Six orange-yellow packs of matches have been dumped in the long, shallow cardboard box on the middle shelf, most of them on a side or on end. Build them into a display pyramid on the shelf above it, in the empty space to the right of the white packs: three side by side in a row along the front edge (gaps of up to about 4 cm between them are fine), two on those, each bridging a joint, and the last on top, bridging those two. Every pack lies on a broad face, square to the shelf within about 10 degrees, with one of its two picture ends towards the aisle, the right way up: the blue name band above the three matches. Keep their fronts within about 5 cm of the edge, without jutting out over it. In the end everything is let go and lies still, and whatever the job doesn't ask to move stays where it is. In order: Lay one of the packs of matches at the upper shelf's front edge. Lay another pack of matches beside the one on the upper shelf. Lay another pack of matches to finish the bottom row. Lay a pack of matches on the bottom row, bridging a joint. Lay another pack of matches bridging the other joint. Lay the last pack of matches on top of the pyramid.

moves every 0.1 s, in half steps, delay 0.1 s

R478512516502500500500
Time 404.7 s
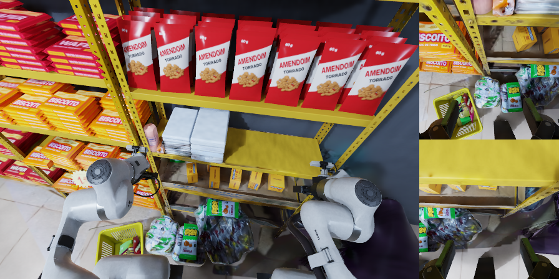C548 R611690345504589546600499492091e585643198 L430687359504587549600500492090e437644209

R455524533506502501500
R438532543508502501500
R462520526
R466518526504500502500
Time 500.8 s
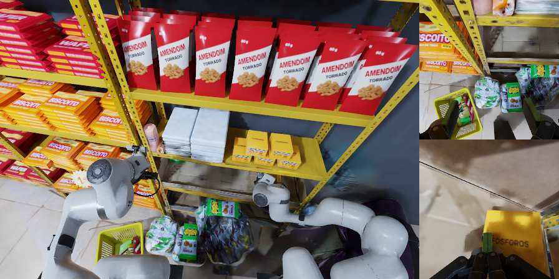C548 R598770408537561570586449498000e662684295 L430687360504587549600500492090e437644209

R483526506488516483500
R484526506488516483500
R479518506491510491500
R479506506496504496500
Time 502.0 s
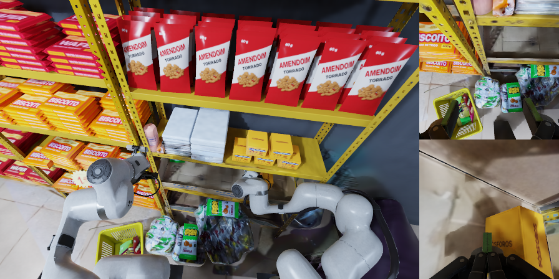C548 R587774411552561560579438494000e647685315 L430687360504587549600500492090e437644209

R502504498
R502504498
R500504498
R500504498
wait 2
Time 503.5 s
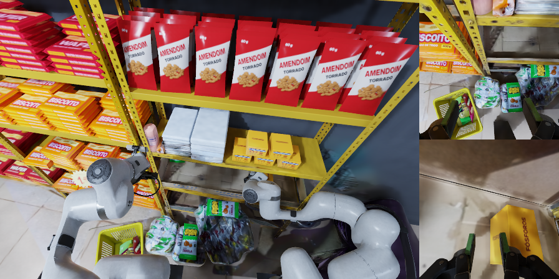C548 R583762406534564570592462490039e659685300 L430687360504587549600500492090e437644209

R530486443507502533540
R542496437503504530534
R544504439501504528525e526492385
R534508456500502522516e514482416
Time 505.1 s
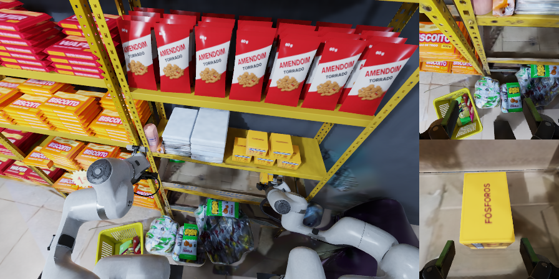C548 R600772397512570571599500484091e670690270 L430687360504587549600500492090e437644209

R501512512
R501510508
R500506504
hold
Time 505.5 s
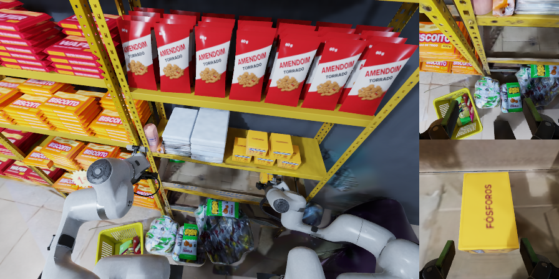C548 R601774399512570571599499484091e670689273 L430687360504587549600500492090e437644209

hold
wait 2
R498502500500500502460
R500502500500500502460
R500500500500500500460
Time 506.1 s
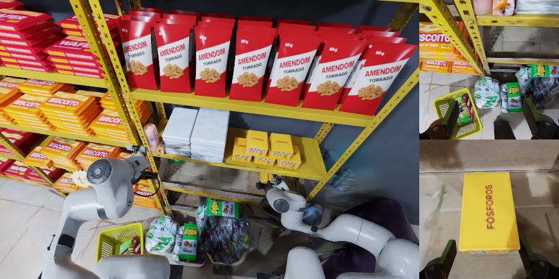C548 R600774399511570571599500484083e670689273 L430687360504587549600500492090e437644209

R500498500500500500460
R500488496502500500460
R499480492504500500460e499478492
R500458484508500497460e500468476
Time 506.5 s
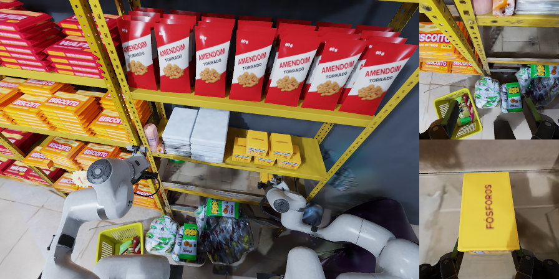C548 R600773399511569571599501484067e670689273 L430687360504587549600500492090e437644209

R500442478510500497460
R498458484506500499490
R503488492
R500504502
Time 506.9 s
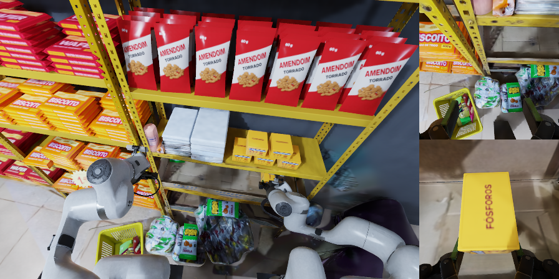C548 R600765396512566575599500484067e670684268 L430687360504587549600500492090e437644209

R496500504
hold
hold
hold
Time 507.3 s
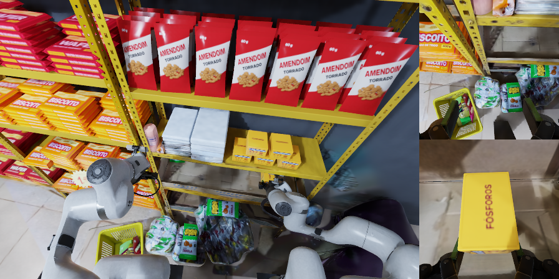C548 R600765396512566574599500485067e670684268 L430687360504587549600500492090e437644209

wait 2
R475486489505494508490
R447476477509488513490
R438470468512486515490
R466482479507494509490
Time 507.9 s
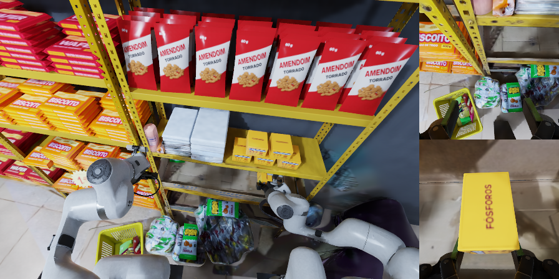C548 R593762393503563577599507491067e670685266 L430687360504587549600500492090e437644209

R462480484505492512490
R448474481506488516490
R435468472508484517490
R468482481505492510490
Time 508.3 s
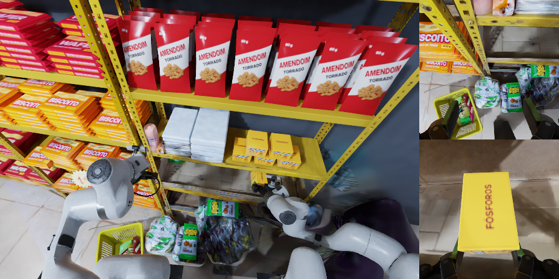C548 R582757389490560580598518499067e671688263 L430687360504587549600500492090e437644209

R464482482503492512490
R450476479504488518490
R435466472504484522490
R468480483503492512490
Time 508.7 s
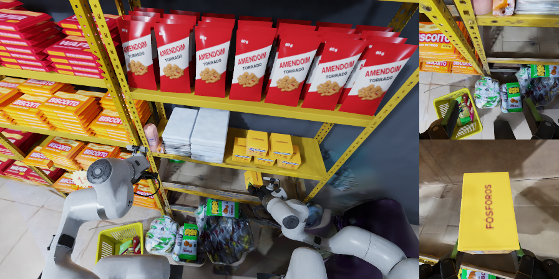C548 R572751385477555580596529508067e671691260 L430687360504587549600500492090e437644209

R466482481501490510490
R451476475500488516490e500502502
R437468470500484520490
R466482485501492510490
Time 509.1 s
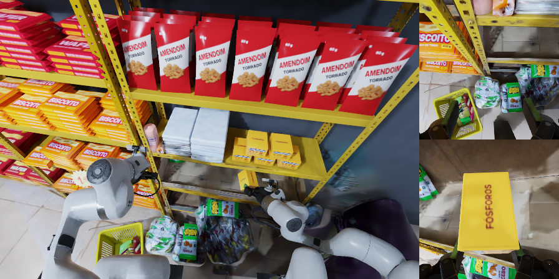C548 R563746380464551578591539516067e672694259 L430687360504587549600500492090e437644209

R464482484499490512490
R453474477498486518490
R438466468498484520490
R445470469496484519490
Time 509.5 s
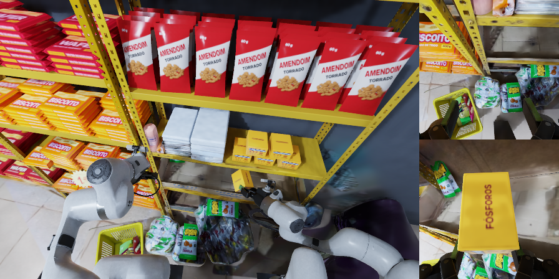C548 R554741375452547574584549523067e672695260 L430687360504587549600500492090e437644209

R442468466496484521490
R448468467496484519490
R440458460494482523490e499496526
R426448449493476527490e497492534
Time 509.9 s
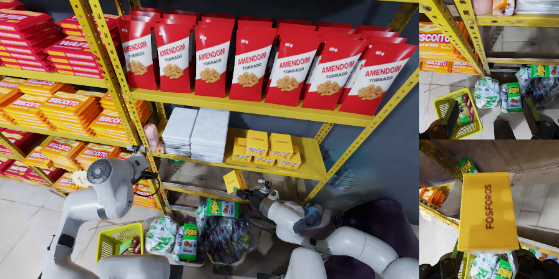C548 R542733368437540567572562531067e672697263 L430687360504587549600500492090e437644209

R428436447493476529490
R434432448491478529490
R449416453493482531490
R457406456495484529490
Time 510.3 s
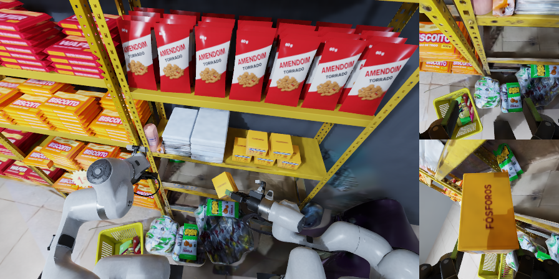C548 R529721358421530554554575537067e671697269 L430687360504587549600500492090e437644209

R477396468497488526490e499490510
R488392477499492526490e498488504
R507390491500500524490
R518390500502504522490
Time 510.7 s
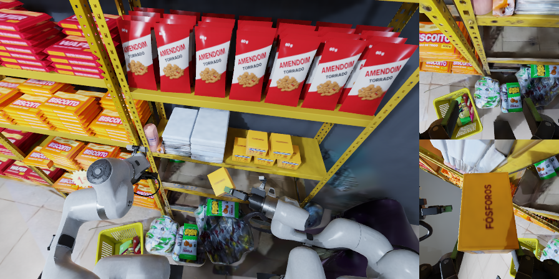C548 R524697351412511546532586540067e671698270 L430687360504587549600500492090e437644209

R531390507502508520490
R535394508502508518490
R544400518500512516490
R551402523500514516490
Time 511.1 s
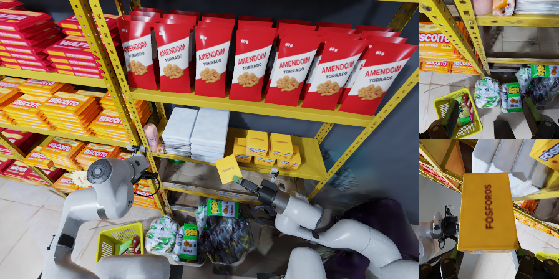C548 R531674353414497551521589540067e671699265 L430687360504587549600500492090e437644209

R559410530496518517490
R564418534490518517490e500468464
R562442534487518513490e500446458
R555458531487516507490
